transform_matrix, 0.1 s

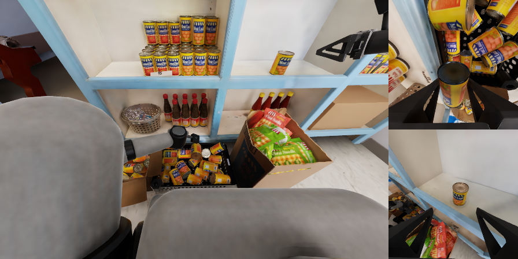R 555 -400 127, 76 55 -35, 59 -81 0, 88. L 484 147 -314, 24 16 -96, -97 4 -24, 54. Base. Camera 63 61 234, 70 -1 -72, -1 -100 1
right matrix: 0.279 0.586 0.761 0.555 0.207 -0.811 0.548 -0.400 0.938 0.004 -0.348 0.127; gripper: 0.088
left matrix: -0.002 -0.971 0.240 0.484 -0.986 0.041 0.159 0.147 -0.164 -0.236 -0.958 -0.314; gripper: 0.054
base: 0.000 0.000 0.000

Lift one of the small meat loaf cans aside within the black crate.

right gripper: 0.090
left matrix: 0.097 -0.960 0.265 0.491 -0.986 -0.055 0.159 0.156 -0.138 -0.276 -0.951 -0.325; gripper: 0.013
